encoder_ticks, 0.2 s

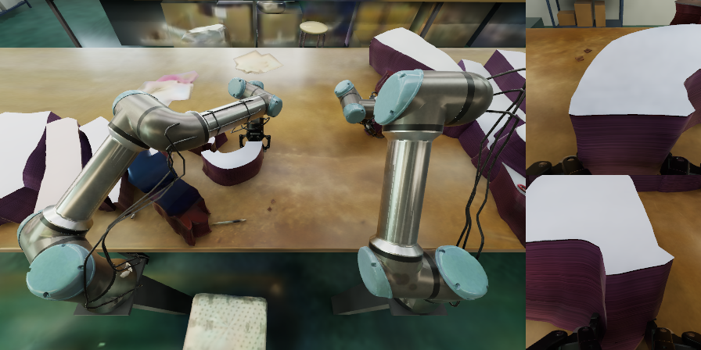R joints 87 -44 85 -128 -134 -87, 693 -557 26, -6 -70 -71, -100 8 0, 48. L joints 49 -27 42 -64 -118 -28, 521 31 22, -74 2 -67, 3 100 0, 69. Camera -112 -2 762, 58 0 -81, 0 -100 0
3043,1543,3010,589,521,1054,48,2611,1746,2522,1318,703,1726,69

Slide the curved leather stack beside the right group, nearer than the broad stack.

3025,1565,2963,622,521,1071,8,2611,1746,2522,1318,703,1726,29
